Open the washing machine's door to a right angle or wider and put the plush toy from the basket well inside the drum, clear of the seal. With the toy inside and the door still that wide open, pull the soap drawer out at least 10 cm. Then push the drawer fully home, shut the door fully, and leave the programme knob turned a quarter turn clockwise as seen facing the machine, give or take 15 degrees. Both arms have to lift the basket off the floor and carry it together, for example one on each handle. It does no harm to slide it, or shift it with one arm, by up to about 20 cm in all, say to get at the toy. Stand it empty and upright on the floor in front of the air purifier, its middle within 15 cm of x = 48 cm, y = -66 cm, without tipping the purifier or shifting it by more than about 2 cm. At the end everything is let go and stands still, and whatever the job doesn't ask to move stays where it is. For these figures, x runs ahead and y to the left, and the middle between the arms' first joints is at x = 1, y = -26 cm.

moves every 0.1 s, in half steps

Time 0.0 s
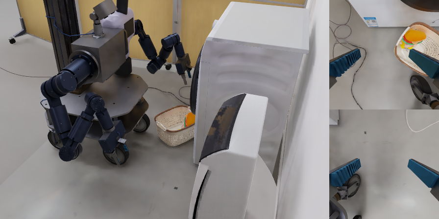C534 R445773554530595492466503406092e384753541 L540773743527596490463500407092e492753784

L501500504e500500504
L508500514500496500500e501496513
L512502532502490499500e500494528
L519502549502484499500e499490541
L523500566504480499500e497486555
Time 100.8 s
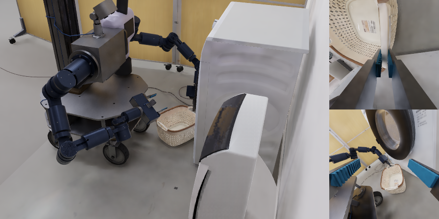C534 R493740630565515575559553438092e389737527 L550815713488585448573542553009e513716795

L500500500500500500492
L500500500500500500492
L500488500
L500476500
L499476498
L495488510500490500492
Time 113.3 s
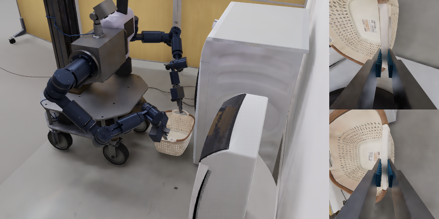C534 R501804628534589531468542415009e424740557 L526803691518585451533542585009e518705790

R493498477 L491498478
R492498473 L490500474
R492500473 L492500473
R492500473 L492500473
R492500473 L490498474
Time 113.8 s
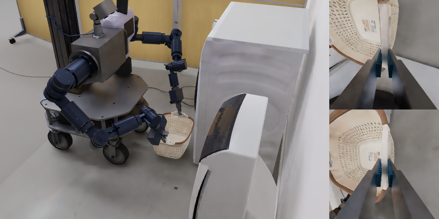C534 R498804621534589531468542415009e421740552 L523803684518585451533542585009e519706784

R492498473 L490498474
R493498481 L493500481
R495500481 L493500481
R493500477 L493500475
R492500473 L492500473
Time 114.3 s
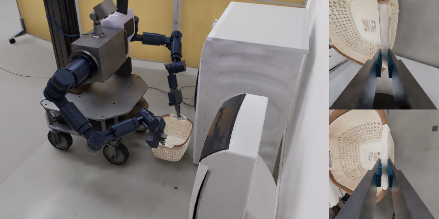C534 R497804615534589531468542415009e417740547 L522803678518585451533542585009e519707778

R492500473 L490498474
R492498473 L490498474
R492498473 L492498473
R492500473 L492498473
R495500481 L493500481
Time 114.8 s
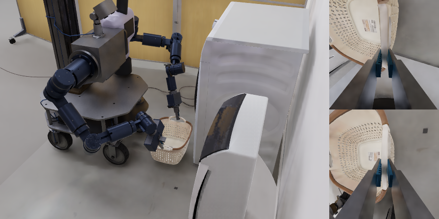C534 R495803608534589531468542415009e413739542 L520802671518585451533542585009e519708771

R495500481 L493500481
R493500475 L493500475
R492500473 L490500474
R490498474 L490498474
R492498473 L492498473
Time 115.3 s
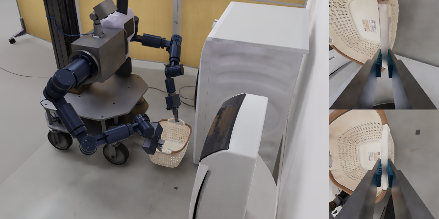C534 R493803601534589531468542415009e410739539 L517802665518585450533542584009e519709765

R492500473 L492500473
R493500475 L490500474
R495500481 L493498481
R493498481 L493498481
R491498478 L493500475
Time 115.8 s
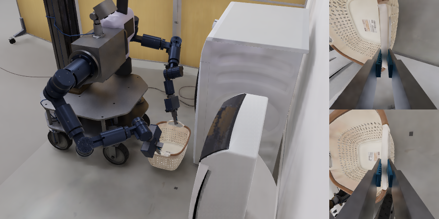C534 R491803595534589531468542415009e406738535 L516802659518585450533542585009e518709759

R492500473 L490500474
R492500473 L490498474
R492500473 L492498473
R492500473 L492500473
R492498473 L490500474
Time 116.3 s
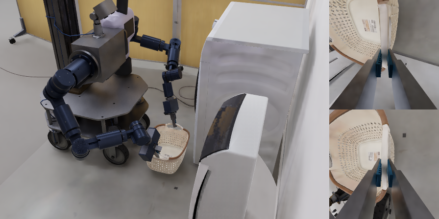C534 R489803588533589531468542415009e401738532 L513802651518585450533542585009e516710752

R493498481 L491498482
R494500483 L491500482
R491502478 L489502476
R490502474500498500491 L486502475
R488502475 L486502475500498500492
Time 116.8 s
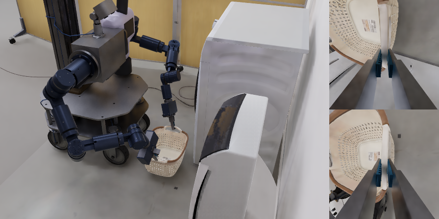C534 R486803582533589532469542415009e398737529 L511802646518585451532542585009e514711746

R489502476 L486502475
R491502476 L486502475
R490502474 L486502475
R493500481 L489500483
R492502484500498500491 L489502483
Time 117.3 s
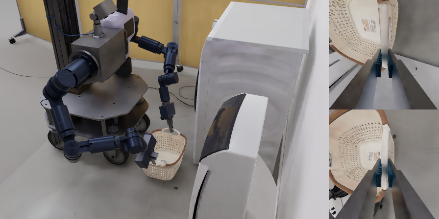C534 R484803576533589532470542414009e393736527 L508802640519585451532542585009e511711740

R490504480 L486504480500498500492
R489504476 L483504479
R489504476500498500492 L483504477
R487504477 L483504477498498501492
R487504477 L483504477
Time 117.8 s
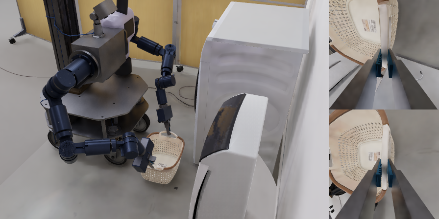C534 R481804570533589532471542414009e389735525 L504804634519585451530542585009e507713734

R488504475500498500492 L483504477
R491502482 L487502483
R491502482 L487502483500498500492
R490504478 L483504479
R489504476500498500492 L483504477
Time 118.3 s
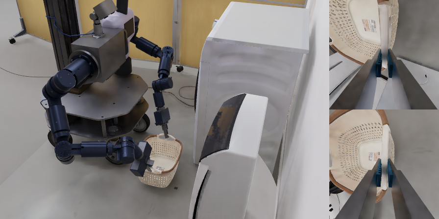C534 R478805564532589533472542413009e386734524 L500804628520585451529542586009e503714728

R487504477 L483504477500498500492
R487504477 L483504477
R489504476500498500492 L483504479
R489504476 L483504479501498502492
R491504482 L487502482
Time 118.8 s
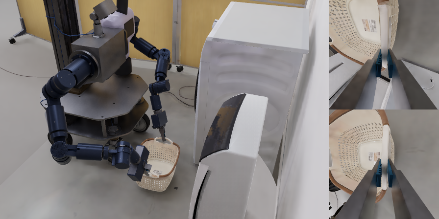C534 R475806558532589533474542413009e382734522 L496805623521585452528542586009e498715722

R491504482 L487502482
R490504478500498500492 L485504478
R487504477 L483504477500498500492
R488504479 L481504479
R488504479500498500492 L481506477
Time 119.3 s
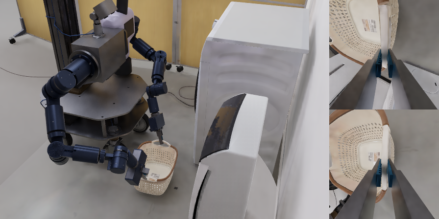C534 R472807552532589533475542413009e379733521 L493806617521585452526542587009e492716717

R489504476 L483506477500498500492
R489506476 L483504477
R492504484500498500492 L487502483
R493510488 L489512487
R493520488 L492520486
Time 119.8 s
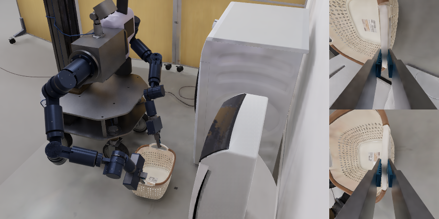C534 R470810546531589534476542412009e377733521 L489809612522585452526542587009e484718713

R493522488 L491522486
R494522485 L490522485
R494522485 L490522485
R492522486 L489522487
R493520488 L489520487500498500492
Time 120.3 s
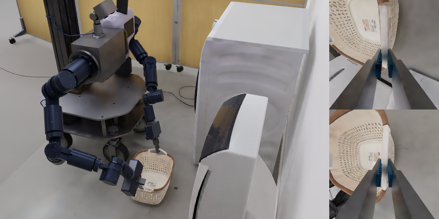C534 R468815542531589534476542412009e376734522 L487814608521585452525543587009e476722709

R497510493 L493512492
R500500500 L500500500
R500500500 L500500500
L502508499
L497502499
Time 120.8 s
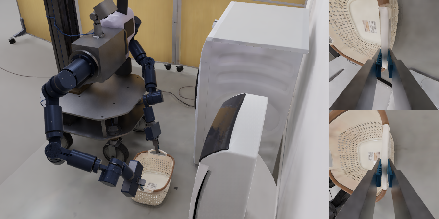C534 R468816542532589534476542413009e376734522 L488815607522585452526542587009e474722709

hold
hold
hold
R500500500500500500535 L498502501500500500536
R500500500500500500535 L498502501500500500536
R500500500500500500521 L501500502500500500521
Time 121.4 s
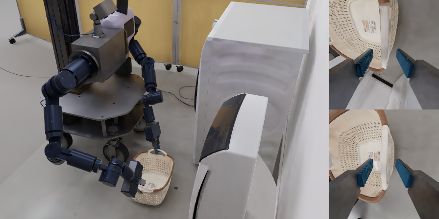C534 R468816542531589534475542413044e376734522 L487815607522585452525542587045e474723709

hold
hold
hold
R496490495500500500506 L498490505500502500506
R493478492500500500506 L495480510500502500506
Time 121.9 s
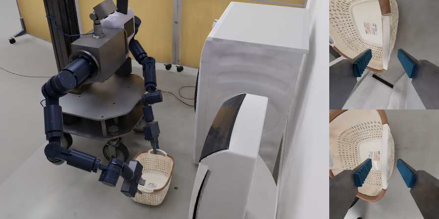C534 R467815542531589534475542413049e375734522 L486814608521585452526543587050e476722709

R492476490 L497476514
R492476490 L497476514
R490476491 L499476513
R493474492500500500540 L499474509499500498540
R496472495500500500540 L500472506499500498540
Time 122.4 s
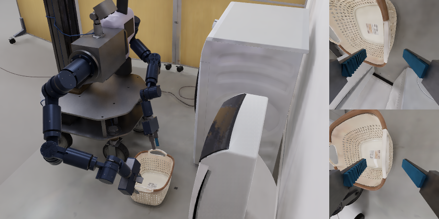C534 R465808539531589534475542413079e373731520 L484807611521585452526543587080e484717711

R497472497500500500523 L500474506500500500523
R496474495 L500474506
R496474495 L498472507
R496472495 L498472507
R499478496 L500480504
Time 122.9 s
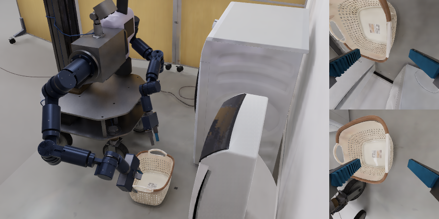C534 R464801538531589534475542413091e371728518 L484800613521585452526543587092e488712713

R499492498 L501490502
hold
hold
hold
hold
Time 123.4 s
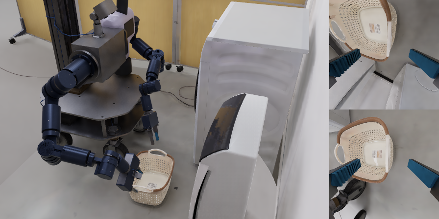C534 R464801538531589534475542413091e371728518 L484799613521585452526543587092e488712713

hold
hold
hold
hold
hold
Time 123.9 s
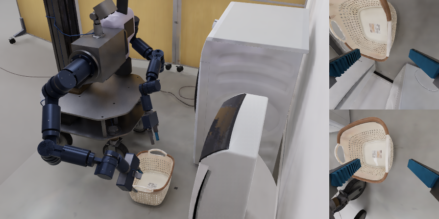C534 R464801538531589534475542413091e371728518 L484799613521585452526543587092e488712713

hold
hold
hold
hold
hold
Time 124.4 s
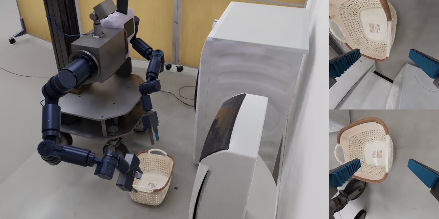C534 R464801538531589534475542413091e371728518 L484799613521585452526543587092e488712713

done
